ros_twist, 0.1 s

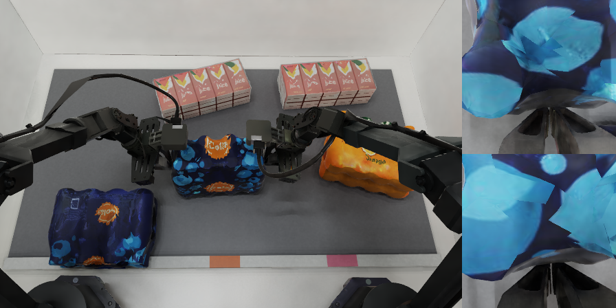R 337 -98 93, 0 41 -91, 100 -1 0, 0. L 321 134 98, -3 -41 -91, -100 4 2, 0. Camera 5 -2 852, 42 -1 -91, 0 -100 1

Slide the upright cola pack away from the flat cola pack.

right_twist: {linear: {x: -0.011, y: -0.109, z: -0.002}, angular: {x: 0.01, y: 0.01, z: 0.06}}
right_gripper: {position: 0.000}
left_twist: {linear: {x: -0.002, y: -0.107, z: 0.005}, angular: {x: 0.05, y: -0.02, z: 0.05}}
left_gripper: {position: 0.000}
